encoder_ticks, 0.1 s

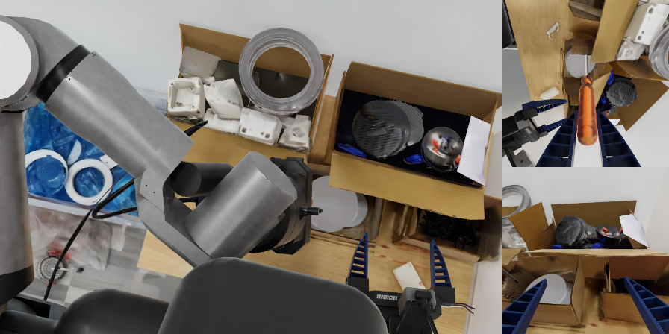R joints 53 -9 10 -120 36 -20 -51, 243 -217 145, 96 13 -26, 12 -99 -5, 102. L joints -108 43 -86 -134 -110 -64 46, 260 -51 271, 27 -29 -92, 95 22 21, 23. Camera 120 -5 1146, 19 4 -98, 23 -97 0
2655,1943,2156,688,2452,1825,1469,102,823,2536,1071,526,799,1323,2577,23

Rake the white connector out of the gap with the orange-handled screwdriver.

2655,1943,2156,688,2452,1825,1469,102,829,2561,1067,505,795,1326,2581,0
